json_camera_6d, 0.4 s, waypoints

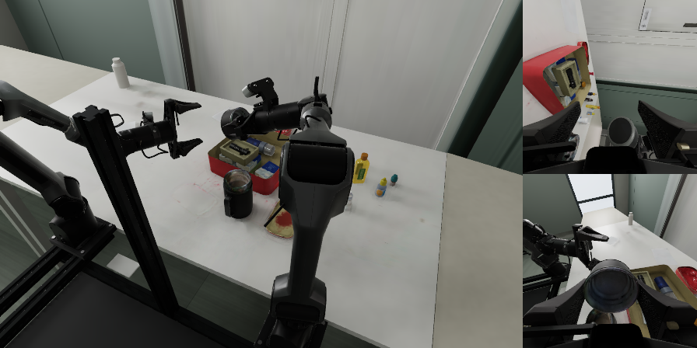R -56 -126 810, -76 2 65, 59 -41 70, 77. L -179 -137 880, 78 -31 54, 6 -83 -56, 99. Camera 703, 0 -74 -67
{"right": {"position": [-0.056, -0.126, 0.810], "rotation": [-0.283, -0.910, -0.302, 0.587, -0.413, 0.696], "gripper": 0.077}, "left": {"position": [-0.179, -0.137, 0.880], "rotation": [-0.621, -0.471, 0.627, 0.061, -0.826, -0.560], "gripper": 0.099}}

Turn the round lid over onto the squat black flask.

{"right": {"position": [-0.056, -0.127, 0.816], "rotation": [-0.276, -0.912, -0.304, 0.590, -0.410, 0.696], "gripper": 0.036}, "left": {"position": [-0.132, -0.113, 0.832], "rotation": [-0.399, -0.240, 0.885, -0.239, -0.905, -0.352], "gripper": 0.100}}
